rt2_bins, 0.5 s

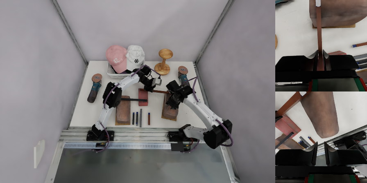R 181 -204 153, 26 -6 -96, -56 -82 -10, 23. L 355 -93 87, -15 -70 -69, -98 21 0, 14. Camera -178 15 964, 51 2 -86, 1 -100 -1

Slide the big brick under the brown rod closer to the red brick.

0 139 100 124 149 148 63 143 128 128 128 128 128 128 255
